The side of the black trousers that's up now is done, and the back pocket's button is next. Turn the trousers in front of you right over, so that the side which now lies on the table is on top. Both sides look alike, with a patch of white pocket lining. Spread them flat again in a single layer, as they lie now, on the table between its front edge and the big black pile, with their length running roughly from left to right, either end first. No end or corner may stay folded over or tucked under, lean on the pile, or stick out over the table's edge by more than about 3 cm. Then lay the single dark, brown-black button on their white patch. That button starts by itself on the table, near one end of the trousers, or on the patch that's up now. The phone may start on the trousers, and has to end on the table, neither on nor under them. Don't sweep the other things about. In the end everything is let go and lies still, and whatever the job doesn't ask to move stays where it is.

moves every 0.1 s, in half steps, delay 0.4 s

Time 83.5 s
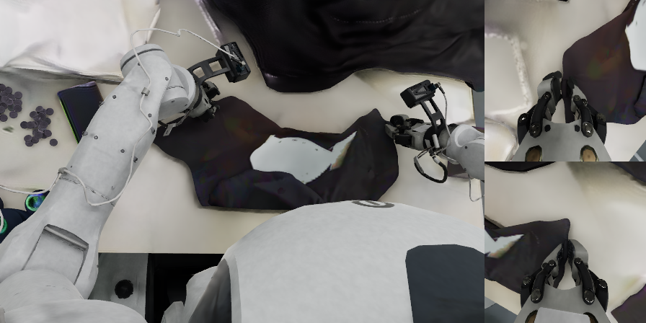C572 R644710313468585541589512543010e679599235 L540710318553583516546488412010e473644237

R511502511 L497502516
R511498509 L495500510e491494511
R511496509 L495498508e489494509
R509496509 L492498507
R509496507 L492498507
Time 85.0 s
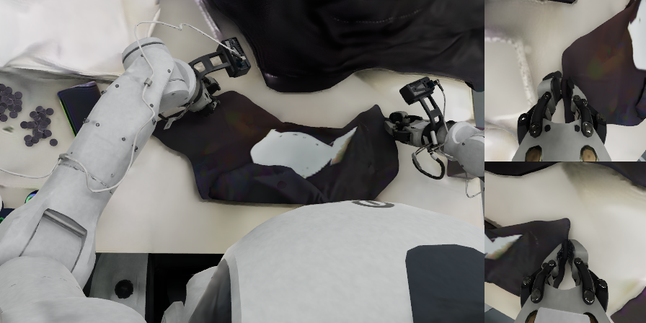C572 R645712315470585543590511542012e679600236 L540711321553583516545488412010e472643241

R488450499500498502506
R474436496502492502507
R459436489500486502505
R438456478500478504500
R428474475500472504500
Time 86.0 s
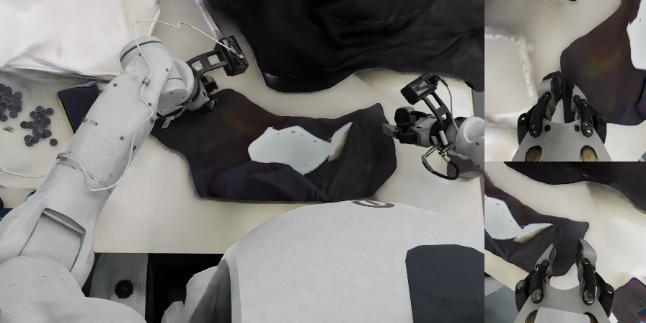C572 R634698311464586537582510556040e681592232 L539711321553584516546488412010e471642241

R428492467498472502500
R432492472500476504500
R432492470498474504505
R427492465498470502505
R434492470500476504500
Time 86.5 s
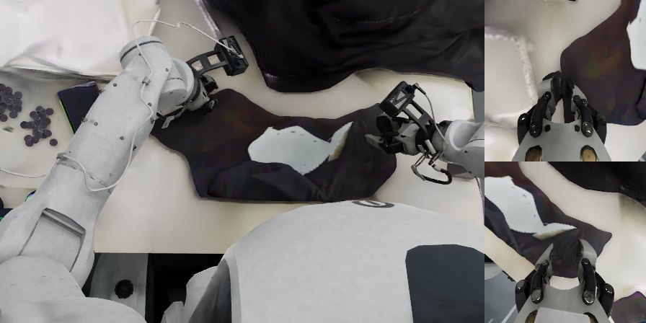C572 R621697304458586527568510573040e681593233 L539711321553583516546488412010e471642241

R434492470498476504500
R427492465498472502500
R432490470498476504500
R434490468498476504500
R430490467500472504500e487538511
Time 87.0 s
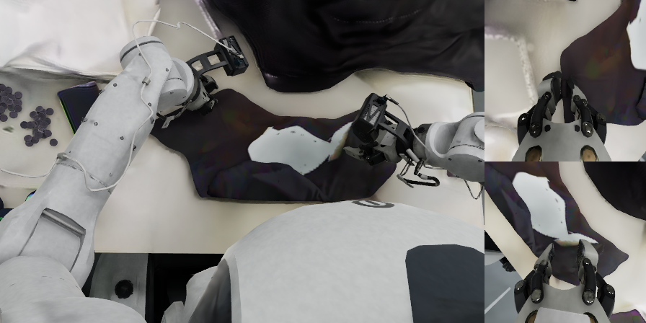C572 R608696297453586517551511585044e679597236 L539711321553583516546488412010e471642241

R434490468498474504500e487536509
R434494470498476504500
R430494469500474504500
R434492470498478504500
R444498476498484502500
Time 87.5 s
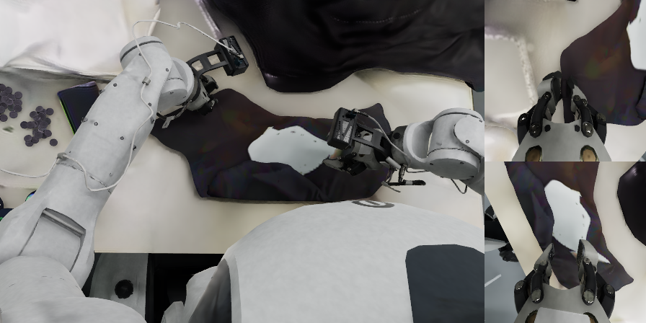C572 R593694290450586505531512594044e677604239 L539711321553583516546488412010e471642241

R451504481500490504500
R457506483498492504500
R465504482498492502500
R471502486498494502500
R477500489
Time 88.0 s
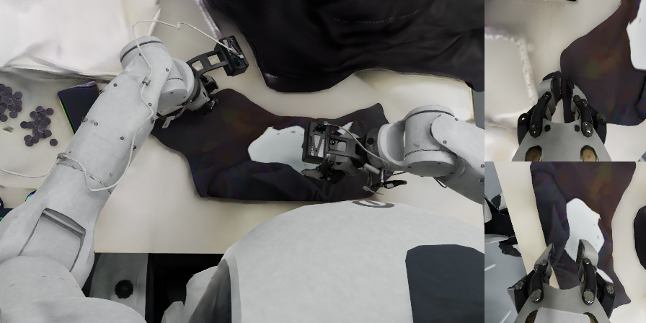C572 R581694285449586498516511598044e673611243 L539711321553583516546488412010e471642241

R481502491
R481504491
R479504489
R479506489
R481506489498496502500
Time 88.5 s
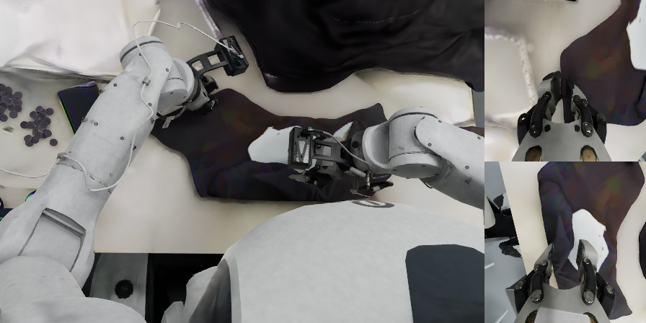C572 R576696283449586496513512598044e670615245 L539711321553583516546488412010e471642241

R485502489
R489500491
R491498493
R491498493
R491498493
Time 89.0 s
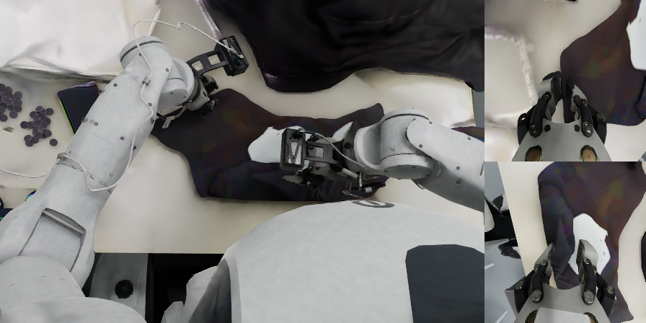C572 R574698283449586495512512598044e669617246 L539711321553583516546488412010e471642241

R491496493
R494498494
R496498496
R498498496
hold
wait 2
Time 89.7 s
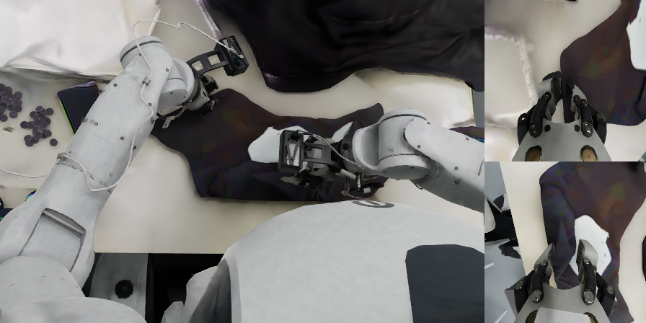C572 R573697282448586495511513599044e668617246 L539711321553583516546488412010e471642241

hold
R500506502
R498512502500498500500
R498510502
R498510504498496500500
R498512504
R498510506
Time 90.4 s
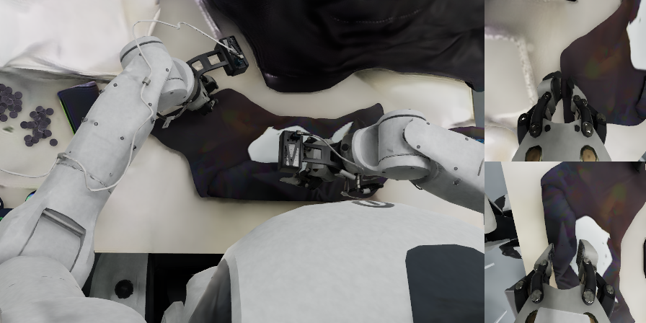C572 R572698282448585494511513599044e668618246 L539711321553583516546488412010e471642241

R496510506500496500500
R496512506
R499512508500498500500
R498512506498496500500
R498512506
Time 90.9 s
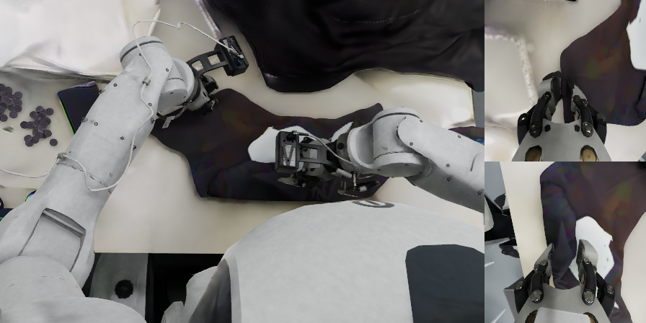C572 R572701282448585491508515599044e667619247 L539711321553583516546488412010e471642241

R499510508500498500500
R498510504
R498510506
R498510504
R500510502
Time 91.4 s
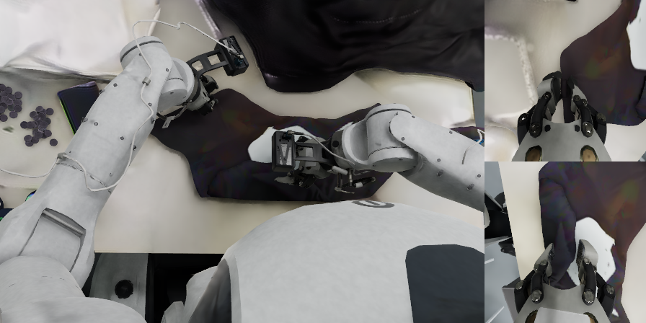C572 R571704282448585489505516599044e665621249 L539711321553583516546488412010e471642241

R500510500
R500510500
R500510502
R500510502
R500510500
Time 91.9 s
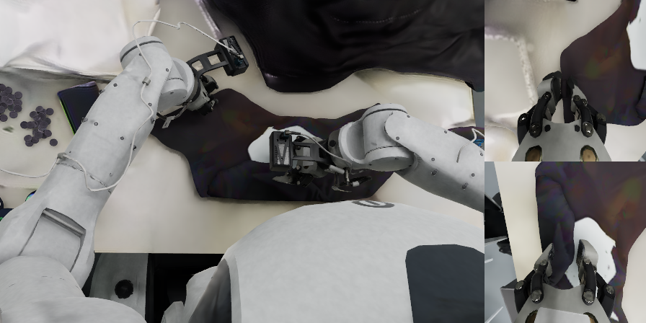C572 R571706283448585489505516599044e664622249 L539711321553583516546488412010e471642241

R500510500
R500510500
R502512500
R502512500
R500500500
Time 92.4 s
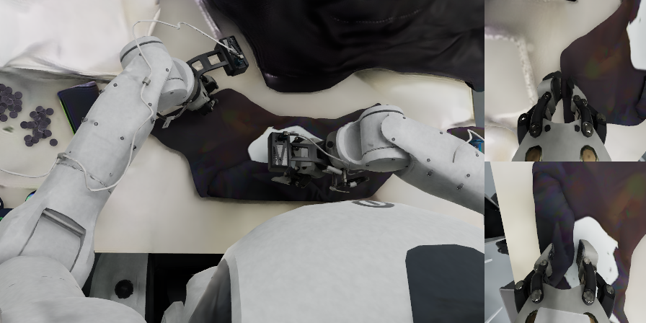C572 R571708283448585489505516599044e663623249 L539711321553583516546488412010e471642241

R500500500
hold
hold
hold
R502502502500500500484
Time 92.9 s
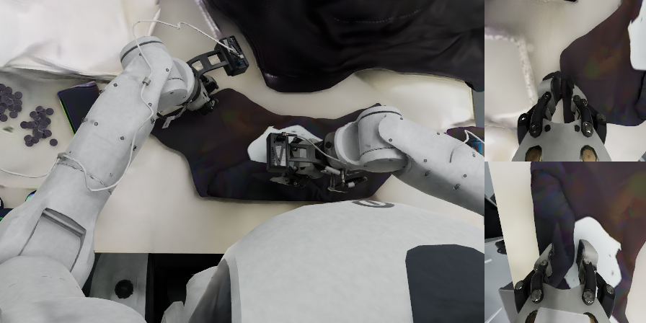C572 R571709283448585489505516599044e663623249 L539711321553583516546488412010e471642241

R502504502500500500484
R500504500500500500462
R502504498500500500469
R504504498500500500482
R504504498500500498490
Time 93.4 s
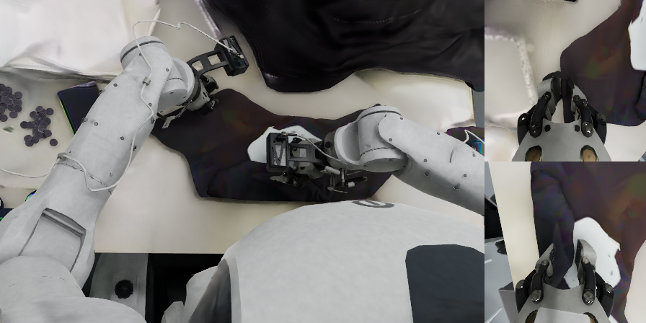C572 R571709283448585489505516599032e663623249 L539711321553583516546488412010e471642241

R504504498500500498490
R504504498500500498490
R500500500
hold
hold
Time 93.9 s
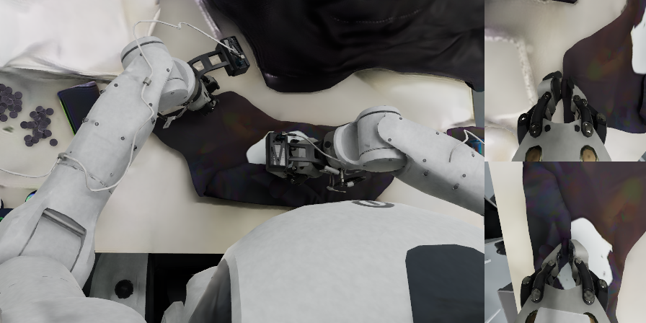C572 R570709283447584489505515599011e662624249 L540711321553583516546488412010e472643241

hold
hold
hold
hold
hold
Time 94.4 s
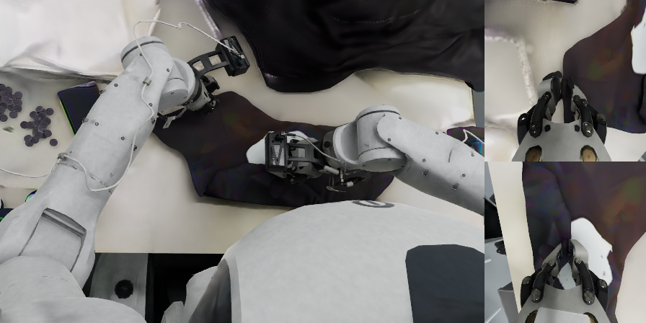C572 R570709283448585489505515599011e663623249 L540711321553583516546488412010e471642241

R500488494506500502491 L498500500500502500523
R501476490510500501491 L498500500500502500523
R499464480514498503491 L502498500500500500517
R492454476520498505491 L508496499
R489454463525496508491 L506474498
R491456451527494510491 L502450494
R490466439525492510492 L491438491500494500500
R490472437523492513492 L483440485496488502500
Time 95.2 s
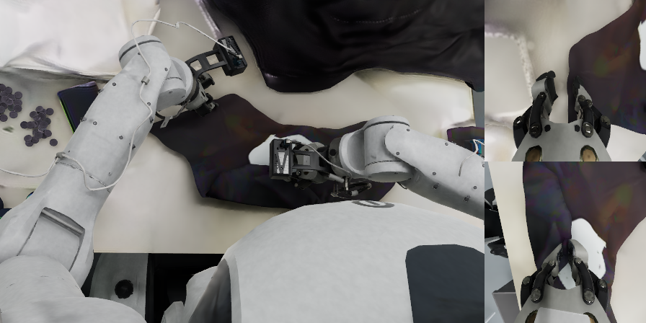C572 R571704281448586499505504600010e667620245 L538711321552584516546488412031e471642241

R489484433513492513492 L476462478492478505500e482502471
R491494430507492514492 L468482476490472505500
R492506436501490512492 L466496466486470507500
R492516438497490510492 L466496468486468507500
R493524452495490510492 L468496468488470507500
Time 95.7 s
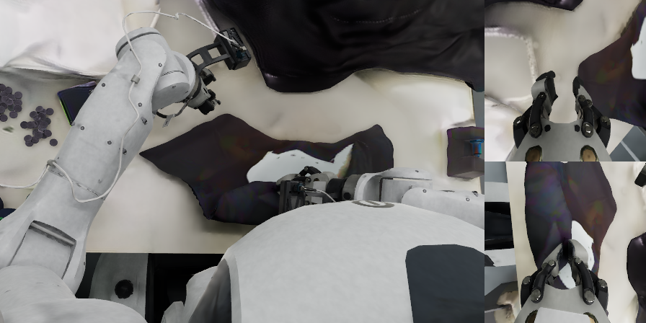C572 R570697269441580515501483598010e674613236 L535699319549585518554487417031e469643237

R495530456491492509492 L468498468488468507500
R494532468492494507492 L468498468486468507500
R492530472494496506492 L468498468486468505500e481494481
R493522480494498504492 L468496470488468505500e473492486
R495516484 L464500466487470509500
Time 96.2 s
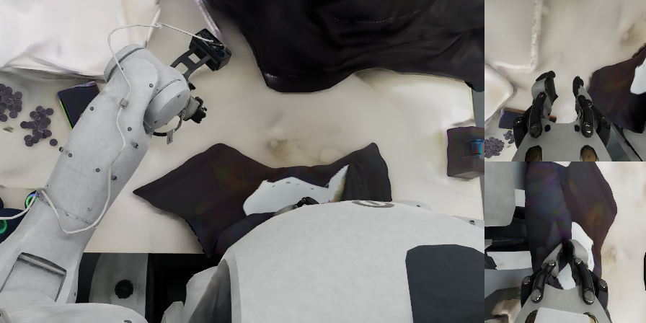C572 R570702255434575508495485599010e675611233 L526698311537591520577483438031e466644228

R495506492 L470500464487470509500
R496502496 L468498468486470507500
R496500498 L470496468486468505500e476490494
R496498498 L468496470488468507500e466486498
R496498498 L466498468489472509500
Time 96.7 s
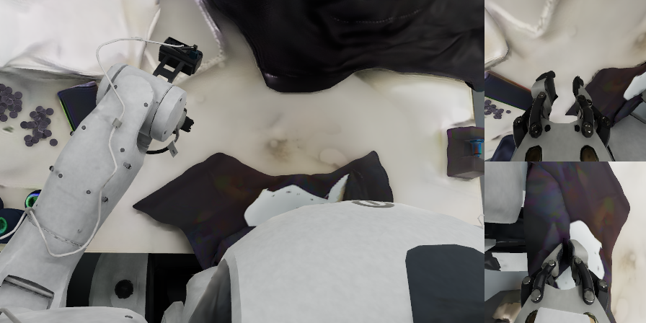C572 R569708251432574505494488599009e674614233 L516698304524595518593483467031e463643223

R496498498 L468498468486470507500
R496498498 L466500468486468507500e435466524
R496498498 L462498470487470509500
L464498470487472509500
L466498470487472509500
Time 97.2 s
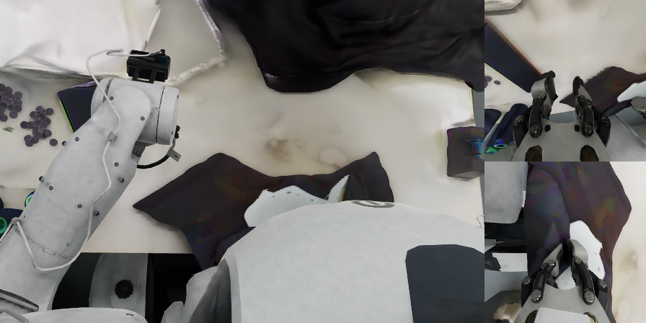C572 R569708251432573505494488599009e674614233 L508698296514598512599486499031e457640222

L462504466489474509500
L458508465490476507500
L463516462492486505500
L470520468494492504500
L478518473
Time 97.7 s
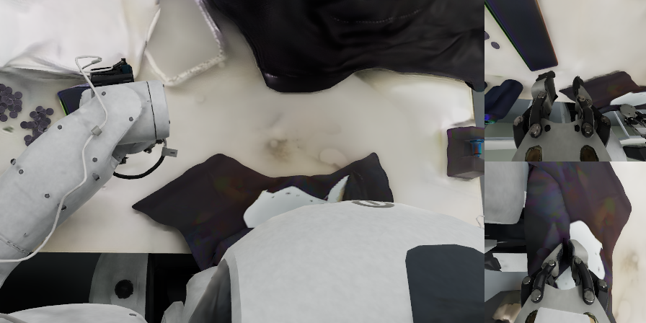C572 R569708251432573504494488599009e674614232 L498698289504600504596495528031e445632226

L481514481
L485512483498498500500
L491506489
L493506490
L493506492e488490497
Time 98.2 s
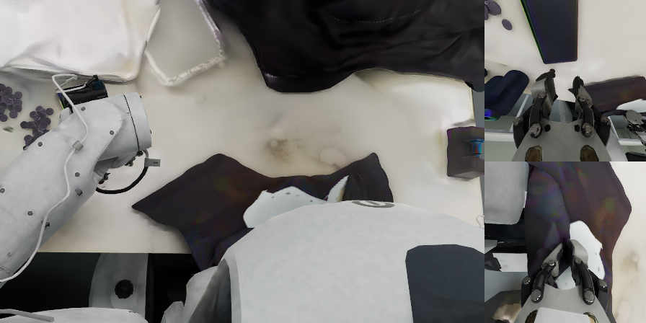C572 R569708251432573504494488599009e674614232 L490702283502600500594498535031e443631220

L493506490e488488497
L491506491
L495508490
L493508490
L496504494
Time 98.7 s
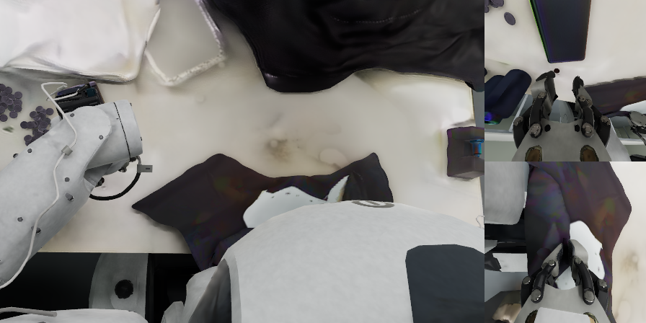C572 R569708251432573504494488599009e674614232 L488704281502600500593498536031e441630217

L498502496
hold
hold
hold
hold
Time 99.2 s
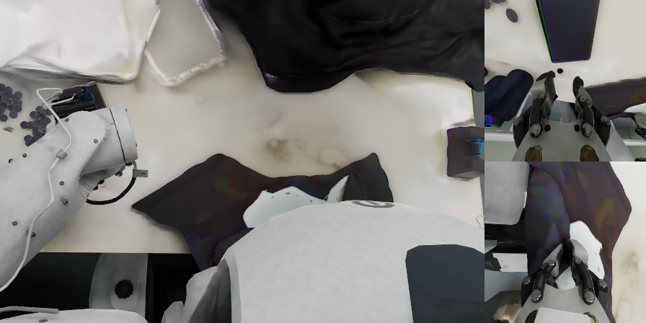C572 R569708251432573504494488599009e674614232 L487705279502600500593498535031e441629216

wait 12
L512494501506506500500
L524488504510514497500
L542482503514524497500
L550478503518530497500
L558476500520532495508
L556478502520532495508
L552484501516532495507
L548490501514534495500
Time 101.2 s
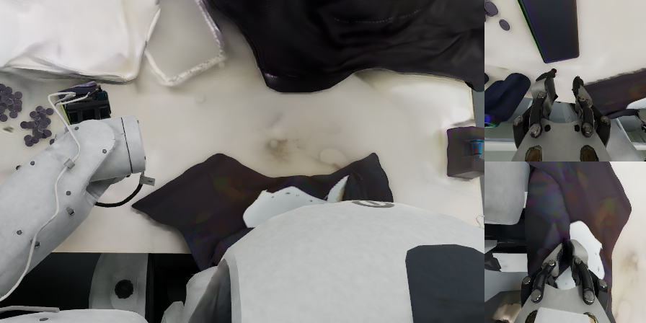C572 R569708251432573504494488599009e674614232 L494701281504599510598494521031e441629215

L544498501514534493500e507504489
L542500501512534493500e505504492
L542502499510534493500
L542502503512534493500
L538504503512534493500
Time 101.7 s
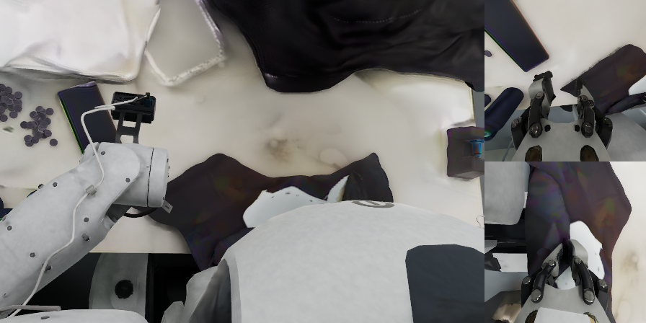C572 R569708251432573504494488599009e674614232 L506698282514596522599488489040e440628214

L538504501510534493500
L538504501510534493506
L540504501512534493506
L538504501512534493505
L538504501512536493500
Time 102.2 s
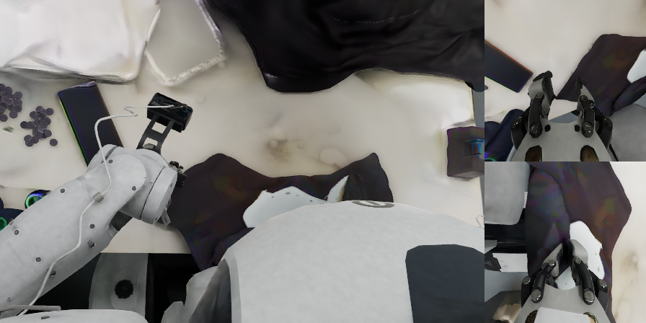C572 R569708251432573504494488599009e674614232 L517698282528593525589485458040e440628214

L536504504512534493500
L532504504510530495500
L520502503506520498500
R500492502 L520500503506516498500
R500486502 L522502503506518496500e510508503
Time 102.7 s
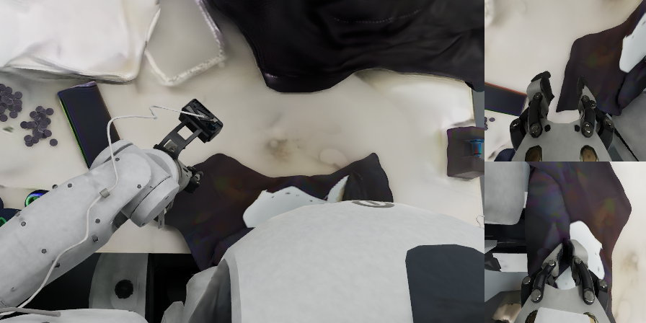C572 R569708251432573504494488599009e674614232 L527699282543587523570485430046e440628218

R500484504 L522502501506516496500
R500486504 L516500505504510498500
R500492504 L510500501502506498500
R500492502 L510500501502506498500
R500490504 L510500499502506500500
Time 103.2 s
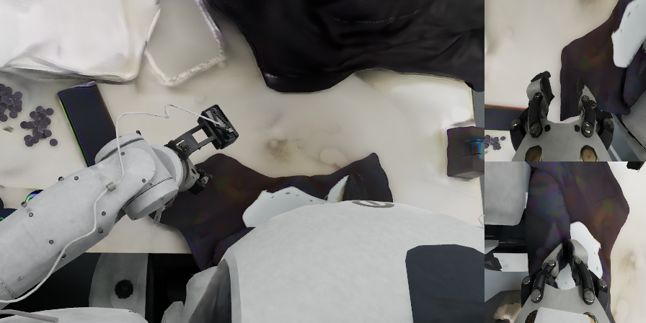C572 R569706251432573504494488599009e674613232 L532700283549585520557487419046e441629221

R500488504 L510500499502506500500
R500488504 L510500499502508498500
R498492502 L508500499
R498496502
hold
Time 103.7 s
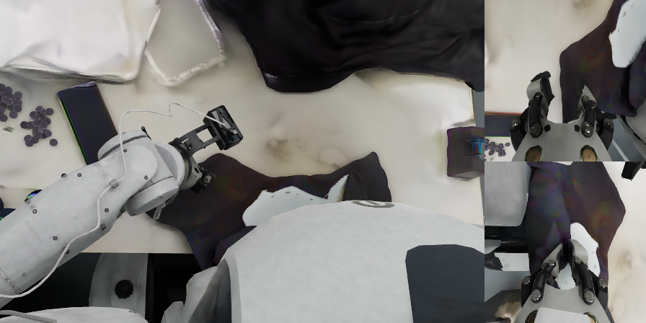C572 R569704252432573504494488599009e675612232 L533700283550584519552488416046e441630221

hold
hold
hold
hold
hold
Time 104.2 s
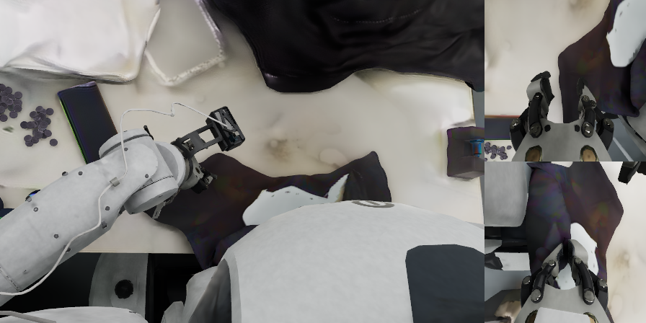C572 R569703252432573504494488599009e675612232 L534700283551584518550488414046e442630222

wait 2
L520500499500508500500
L540500497502516498500
L560500498502524494500
L568502497500530494500
L550500501500520496500
L550500499502520496500
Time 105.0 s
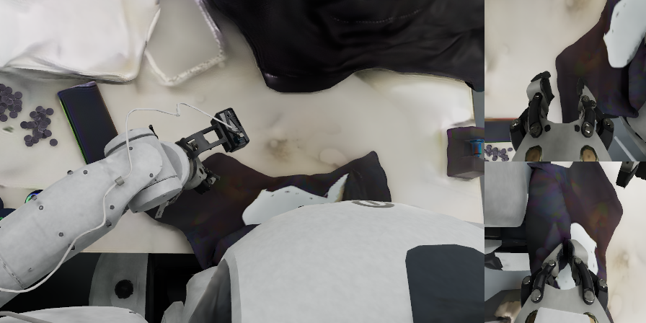C572 R569703252432573504494488599009e675612232 L538700282553583516545488411046e444632224

L562504494502528496500
L550500499500520496500
L548500501500520498500
L560504496500528496500
L552500497502520496500e544514523
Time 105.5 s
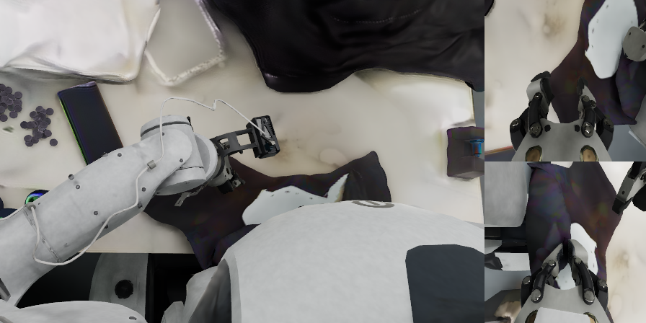C572 R569703252432573504494488599009e675612232 L554700281559581503522487403046e452636232

L540506499502512498500e539514511
L540512495500512498500
L538510495498510498500
L528512494
L522514493
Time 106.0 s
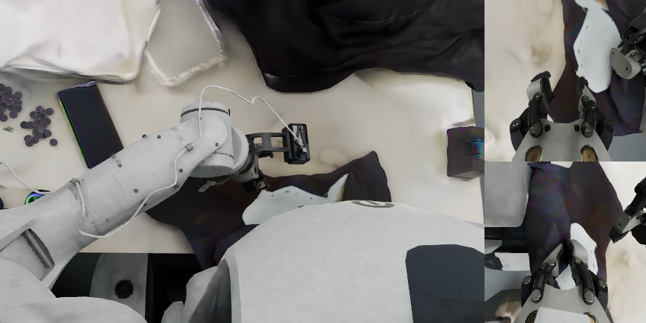C572 R569703252432573504494488599009e675612232 L565700280560579493505488401046e462640240

L518514493
L514510493
L510508493
L508506495
L508508495
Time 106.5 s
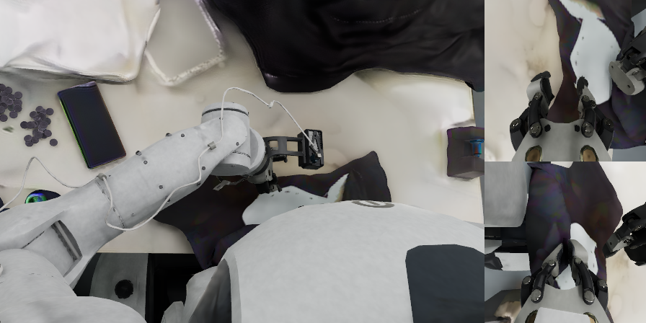C572 R569703252432573504494488599009e675612232 L573703279561579490500487401046e469642242

L508508495
L510508493
L508508495
L504504496
hold
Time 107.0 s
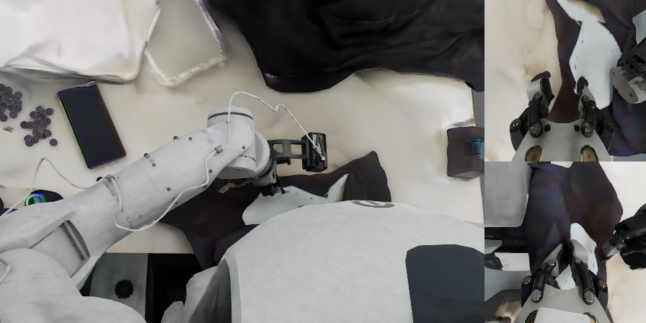C572 R569703252432573504494488599009e675612232 L575705278561579490500487401046e471642242

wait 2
L512506497500494498500
L524510496500488498500
L528512492498488500500
L524514494498490500500
L518514497498492500500
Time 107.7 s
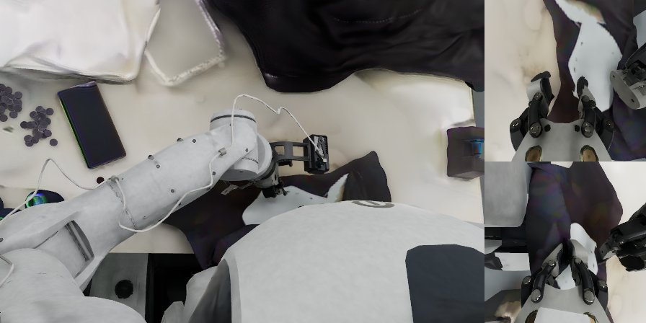C572 R569703252432573504494488599009e675612232 L577706278561579492502488401046e472643241

L508508495
L502508498
L500510500
L500514500
L502512500
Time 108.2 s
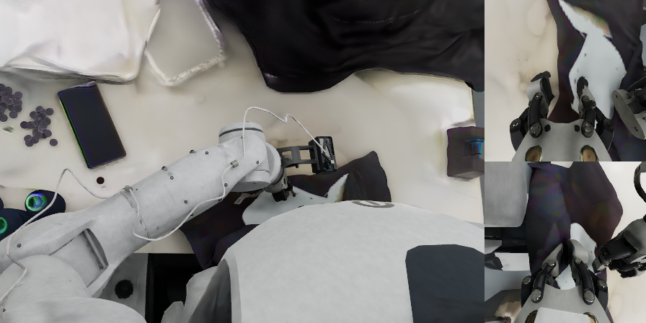C572 R569703252432573504494488599009e675612232 L582709277562579496510486401046e476644239

L500512498
L498514498
L498510498
L496508498
L496506498
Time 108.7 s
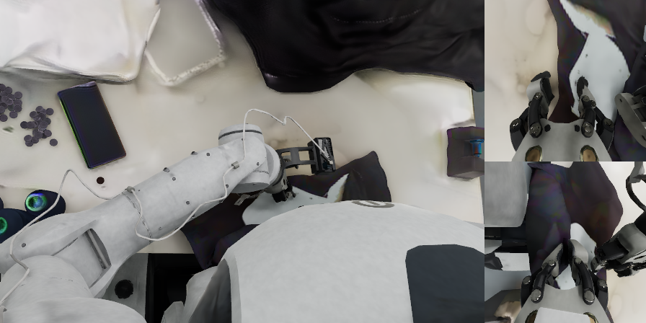C572 R569703252432573504494488599009e675612232 L582711277562578496511486401046e477644239

L496506498
L496506498
L496506498
L496504498
L496504498
L496506498500500502483
L498508498500500502483
L498510500500500502460
L498510500500500500467
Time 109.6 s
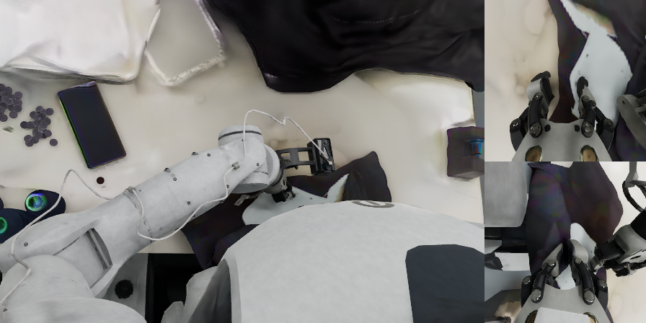C572 R569703252432573504494488599009e675612232 L582712277562578496510486401046e477644239

L496508498500500500476
L496508498500500502477
L494508498498500502477
L494506498
L500500500500500500490
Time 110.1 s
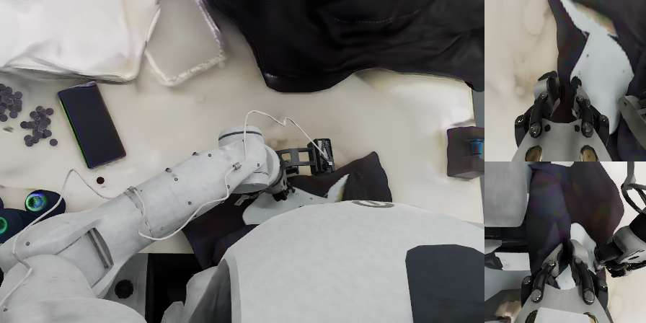C572 R569703252432573504494488599009e675612232 L583712277563578496510487401023e477644239

hold
L498498500
hold
hold
hold
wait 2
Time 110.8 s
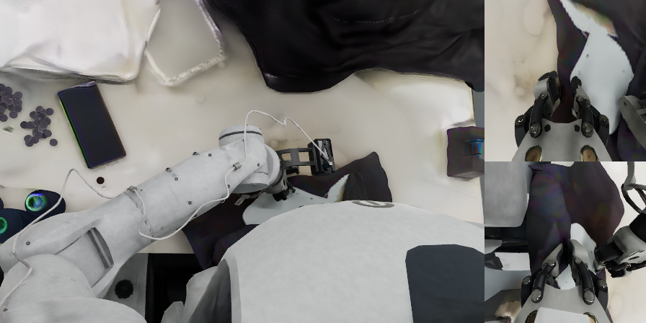C572 R569703252432573504494488599009e675612232 L583712277563578496510487401023e477644239

hold
hold
hold
hold
hold
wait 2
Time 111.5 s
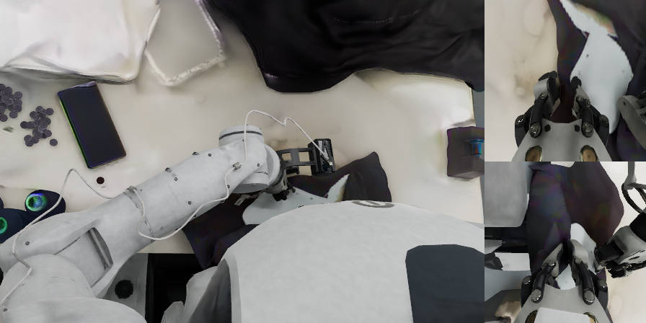C572 R569703252432573504494488599009e675611233 L583712277563578496510487401023e478644240

R502496506 L501498514
R503490512 L502496528
R507486522496502496492 L505496550
R510486523493504492492 L508496566
R509486521493504492492 L509496578
R507488514489502493492 L508496584
R504492506490500497492 L504496590504494502490
R500496500492498499492 L498496592506494502490
R499502492492496501491 L496496594506492502490
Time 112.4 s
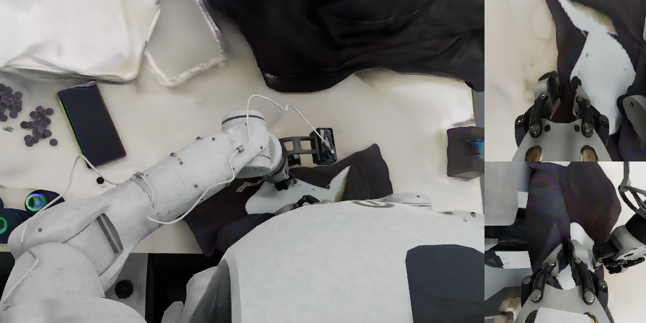C572 R571700259436576506497490599010e675610234 L585712284563577492507484401023e482643245

R497504484490494503491 L490498593506492504490
R492504472488494503491 L487496579506490504490
R490504467488494505491 L485498573506490504490
R487504461488494505491 L485498573508490503490
R487504461488494503491 L483498573508490505490
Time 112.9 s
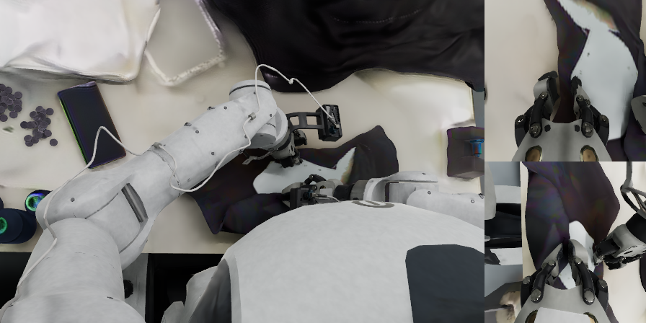C572 R574699269439579508500489599010e675610236 L588712295564576489504483402024e489640253

R487504455486492503491 L481500571508490505490
R487504451484492505490 L481500569508488505490
R484504445484492505490 L478500562508488505490
R482504443484492505490 L476500562508488505490
R482504443484492505490 L476500564508490505490
